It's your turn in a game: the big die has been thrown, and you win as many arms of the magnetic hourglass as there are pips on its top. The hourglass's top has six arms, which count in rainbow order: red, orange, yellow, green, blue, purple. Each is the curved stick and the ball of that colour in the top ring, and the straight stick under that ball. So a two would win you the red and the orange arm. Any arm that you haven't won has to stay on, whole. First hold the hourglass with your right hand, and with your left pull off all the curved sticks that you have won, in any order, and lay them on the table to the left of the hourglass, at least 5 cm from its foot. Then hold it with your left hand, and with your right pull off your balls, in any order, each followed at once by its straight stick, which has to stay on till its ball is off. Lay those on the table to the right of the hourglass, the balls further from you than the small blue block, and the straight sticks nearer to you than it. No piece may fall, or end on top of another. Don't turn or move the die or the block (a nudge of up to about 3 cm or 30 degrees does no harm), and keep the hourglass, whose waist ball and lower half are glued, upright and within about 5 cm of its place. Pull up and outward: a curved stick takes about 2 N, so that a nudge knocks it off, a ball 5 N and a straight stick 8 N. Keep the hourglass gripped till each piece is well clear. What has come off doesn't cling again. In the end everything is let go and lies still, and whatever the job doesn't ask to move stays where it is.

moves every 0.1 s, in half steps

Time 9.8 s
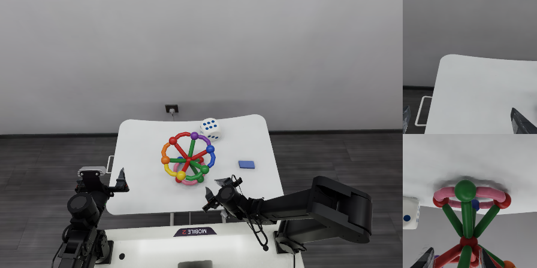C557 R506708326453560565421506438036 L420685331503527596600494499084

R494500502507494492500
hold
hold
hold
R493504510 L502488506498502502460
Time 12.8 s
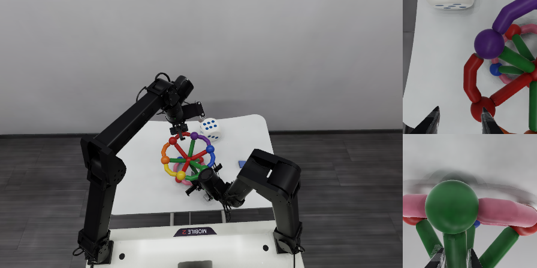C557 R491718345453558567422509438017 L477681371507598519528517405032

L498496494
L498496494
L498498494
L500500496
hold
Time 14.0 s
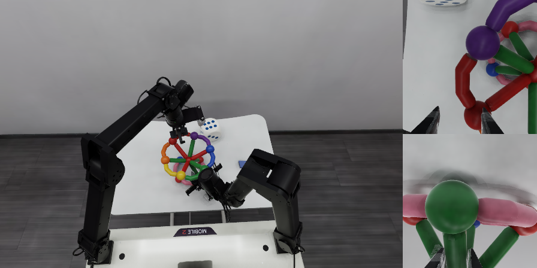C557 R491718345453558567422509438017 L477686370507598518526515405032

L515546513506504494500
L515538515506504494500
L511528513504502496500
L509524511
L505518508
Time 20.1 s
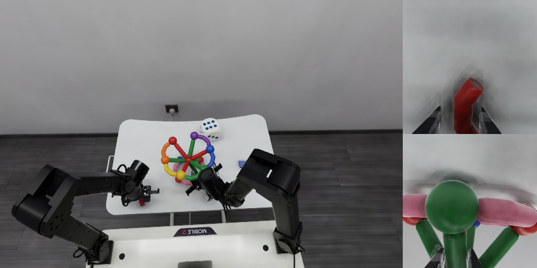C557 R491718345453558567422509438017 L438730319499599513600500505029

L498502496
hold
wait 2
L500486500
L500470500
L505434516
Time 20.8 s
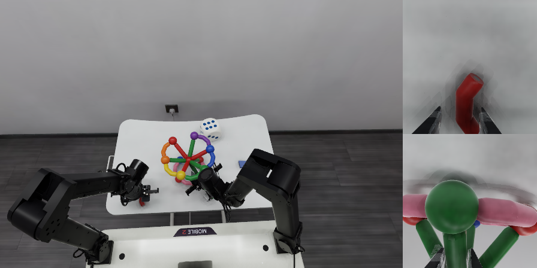C557 R491718345453558567422509438017 L438726319499599512600501505029

L508406529498504500500
L517390547498512500500
L522388556496518500500
L534392560498522498500
L540400561496526500500
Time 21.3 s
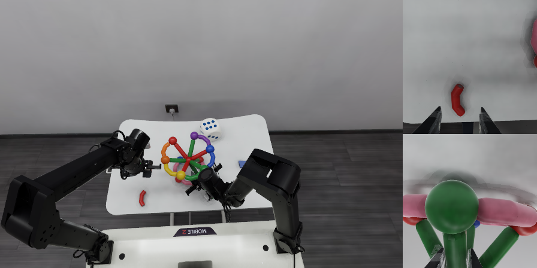C557 R491718345453558567422509438017 L444700335500599515600500496029

L550416561496528500500
L558426562498530498500
L566442559498528498500
L572452559498524498500
L557474540498516498500
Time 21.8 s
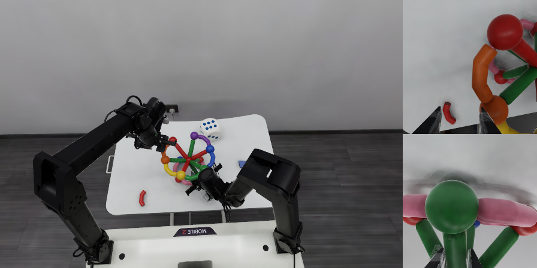C557 R491718345453558567422509438017 L458686352504599514597500477029

L540486525498510498500
L519492509
L510494503
L504496498
L504496498
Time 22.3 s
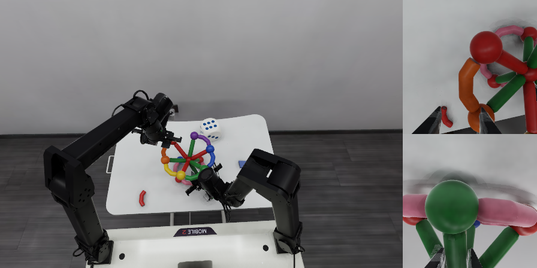C557 R491718345453558567422509438017 L462685354504599513597500475029

L504496498
L504496500
L504496500
L504496500
hold
hold
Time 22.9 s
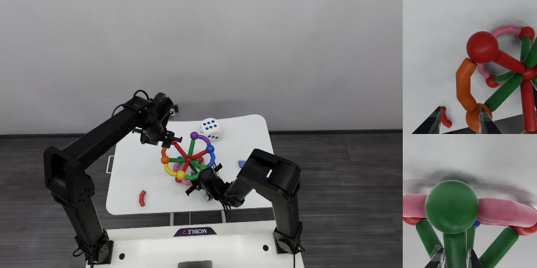C557 R491718345453558567422509438017 L462685354505599513596499474029

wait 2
L502510502
L504524504502500502500
L504540506
L505548510
L503542512
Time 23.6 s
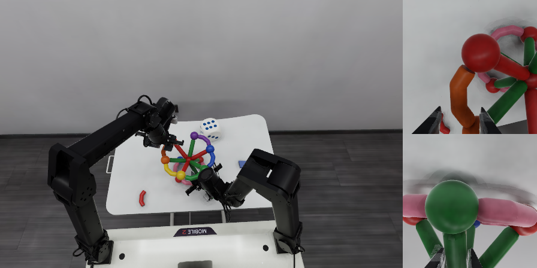C557 R491718345453558567422509438017 L463691354505599513596499473029

L503534510
L499524508
L500518506
L498510504
L498506502
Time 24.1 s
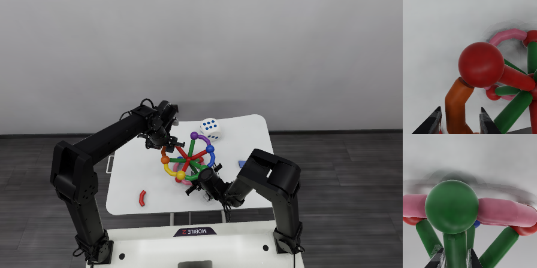C557 R491718345453558567422509438017 L464695355505599514596499473029

L498506502500500502470
L498504502500500502470
L500504502500500500484
L500502500500500500485
L500504500500500500485
L498498502
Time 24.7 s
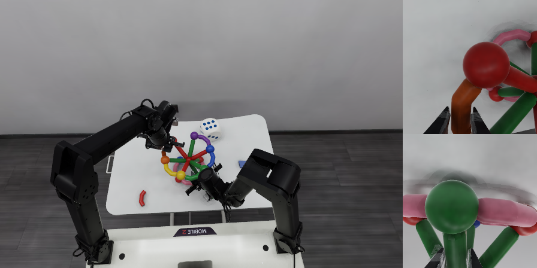C557 R491718345453558567422509438017 L463695355504599514596500473016

L494494502
L490484503
L486476503
L486462503
L486450501
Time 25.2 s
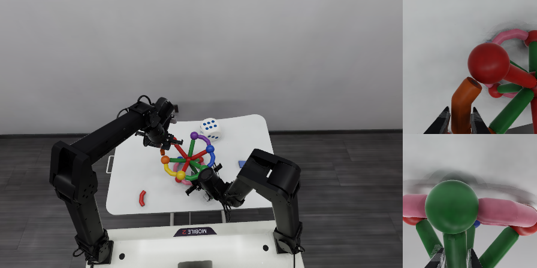C557 R491718345453558567422509438017 L462691356505599513596498473016

L490450499
L492458495
L494476496
L494486498
L496492498
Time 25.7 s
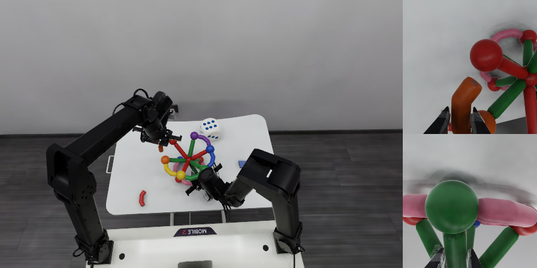C557 R491718345453558567422509438017 L462686356505599513596499473016

L496492500
L496492500
L496492500
L496494500
L498496500
hold
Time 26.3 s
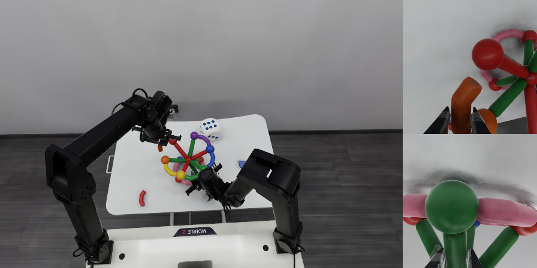C557 R491718345453558567422509438017 L461685356504599514596499473016

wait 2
L488508503500498500490
L475518508
L449548519498488500490
L430572525498480500490
L426600529498470500490
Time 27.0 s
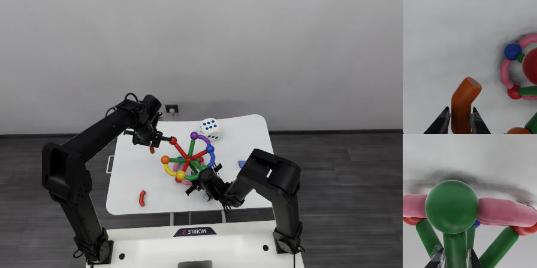C557 R491718345453558567422509438017 L450695358502599512598500483016

L430618533500464500490
L446628530498466500490
L458626529500470498490
L477604520502480498490
L489582513502488500490
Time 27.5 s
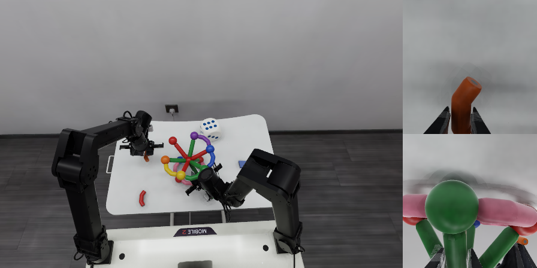C557 R491718345453558567422509438017 L439722363499599510600501503016

L497558510502494500490
L498548506
L498530502
L498520500
L496512498500498500515
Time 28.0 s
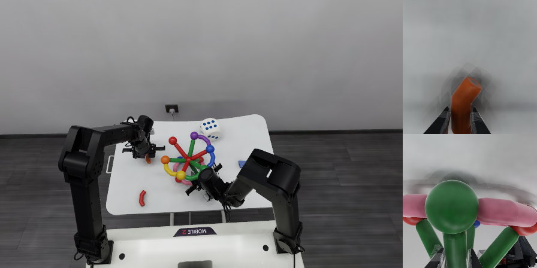C557 R491718345453558567422509438017 L439729364499599512600501505017

L496510496500498500515
L496508496498498500512
L496506500
L498506498
L498506498
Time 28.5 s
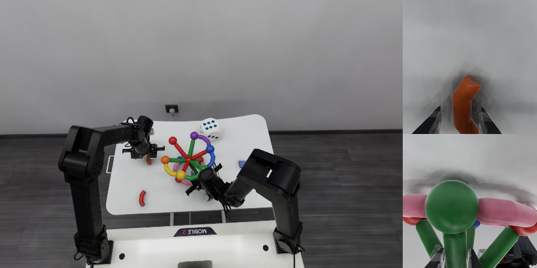C557 R491718345453558567422509438017 L439729364499599512600501505029

L498506496
L498504498
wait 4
L500486500
L500470500
L507432486500496500500
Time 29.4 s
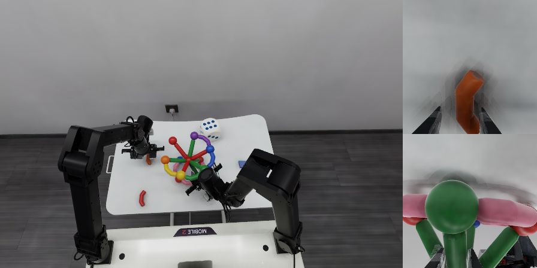C557 R491718345453558567422509438017 L439727363498600510600501506029

L514402475502490498500
L525382450500478498500
L531378432498468498500
L539380420498458500500
L544384419498450500500
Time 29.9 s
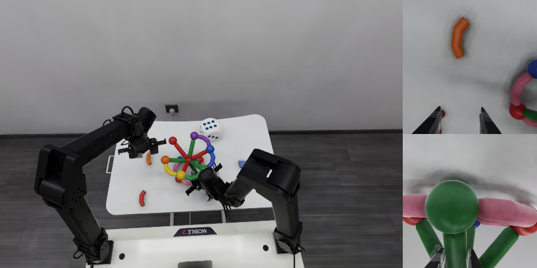C557 R491718345453558567422509438017 L447699350498599510596499527029

L558400414498440500500
L570410412500432502500
L583442421502436502500
L587466434504442502500
L565490458504460502500
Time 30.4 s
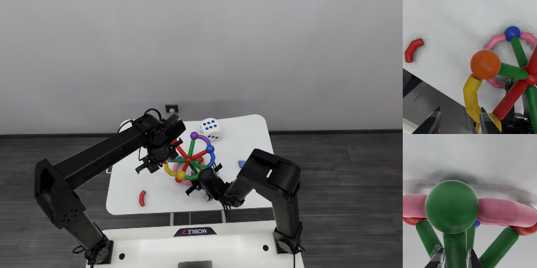C557 R491718345453558567422509438017 L467684333493599510577499564029

L542502477504476502500
L515502493504488502500
L504498500
L498498504
L498498504
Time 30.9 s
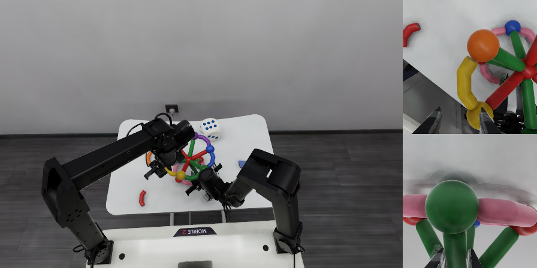C557 R491718345453558567422509438017 L471684331492599510572499570029

L498498502
hold
hold
hold
hold
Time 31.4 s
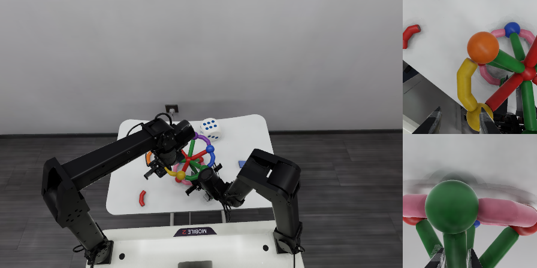C557 R491718345453558567422509438017 L470684331491599511571499570029

L500510502
L500524504
L497540508498500502500
L497548510
L497544508
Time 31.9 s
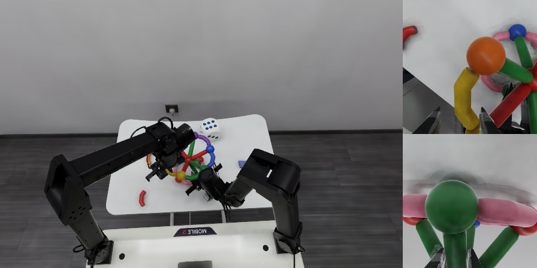C557 R491718345453558567422509438017 L470691332490599510571500571029

L498534506
L500522506
L500516504
L500508502
L498506500
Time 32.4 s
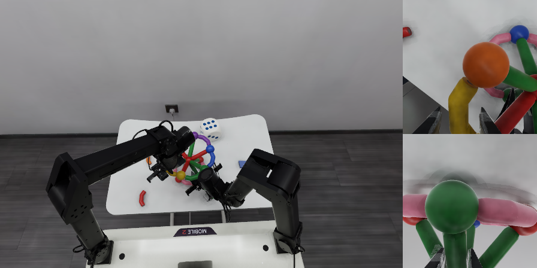C557 R491718345453558567422509438017 L470695333490599511571499571029

L498504500498500500470
L498504500498500500470
L498502500498500500484
L500502498500500500485
L500502498500500500485
L498498498
L496494496
L493484491
L489476489
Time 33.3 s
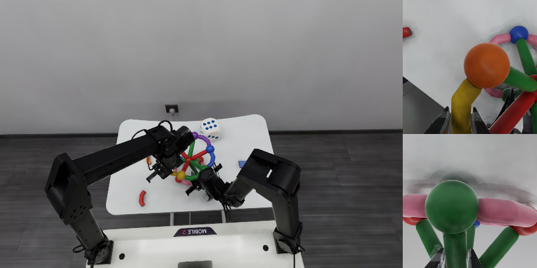C557 R491718345453558567422509438017 L469694332490599511571499571016

L489462487
L493452491
L496454496
L496462494
L498478494
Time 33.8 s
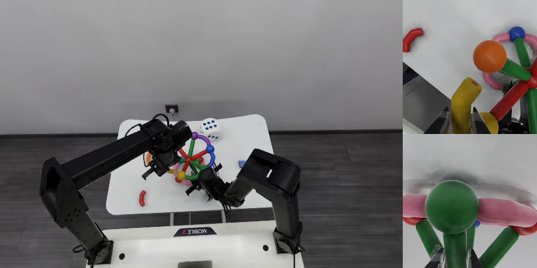C557 R491718345453558567422509438017 L468686331490599510571500571016

L498490496
L498496498
L500496498
L500496498
L498496498
L498496498
L500498500
hold
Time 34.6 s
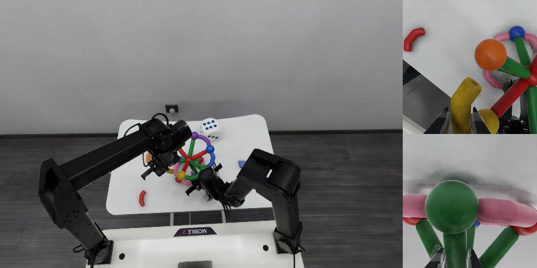C557 R491718345453558567422509438017 L468685331490599510571500570016

hold
L486504503500502500490
L470508504500506500490
L433520512498518500490
L406532520496530498490
L390550525496552498490
